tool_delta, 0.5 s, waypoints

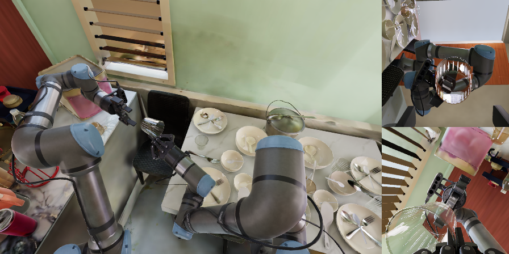R -160 639 467, -73 -7 68, -62 49 -62, 4. L -251 624 556, 83 2 -55, 2 -100 -1, 88. Camera 953, 1 78 63, 100 -1 0

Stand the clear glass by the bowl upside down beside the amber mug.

R495507503501498500497 L500501514498501500500
